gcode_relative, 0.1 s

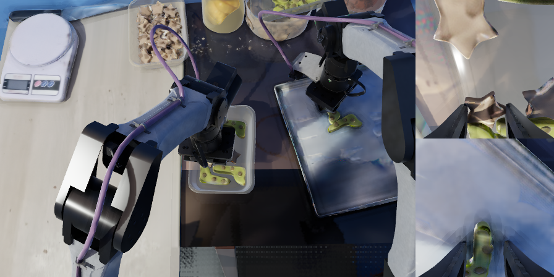R 410 -244 19, 0 1 -100, 65 -76 0, 31. L 331 21 16, -2 1 -100, -28 -96 -1, 31. Camera -1 8 860, 41 1 -91, -14 -99 -8

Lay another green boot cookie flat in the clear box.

T1 G91 G1 X-0.4 Y0.0 Z-0.1 A0.0 B0.0 C0.0 S31.4
T2 G91 G1 X0.0 Y0.0 Z0.0 A0.0 B0.0 C0.0 S28.4
